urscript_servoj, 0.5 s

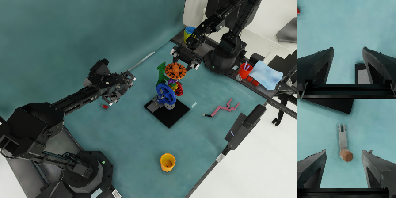R joints -14 -16 47 0 32 -33, 79 -155 110, 11 43 -90, 93 27 24, 45. L joints 18 -14 39 23 40 -91, 150 149 142, 37 -34 -86, -1 -93 37, 39. Camera -332 450 824, 43 -42 -80, -69 -72 0
servoj([-0.2473, -0.2772, 0.8253, 0.0037, 0.5672, -0.5791]) # right
rq_move(82) # right
servoj([0.3059, -0.2433, 0.6873, 0.3964, 0.6932, -1.5878]) # left
rq_move(107) # left

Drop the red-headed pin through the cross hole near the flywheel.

servoj([-0.2999, -0.0986, 0.6175, 0.0061, 0.8868, -0.6613]) # right
rq_move(80) # right
servoj([0.3042, -0.0449, 0.5575, 0.5054, 0.9909, -1.8437]) # left
rq_move(109) # left
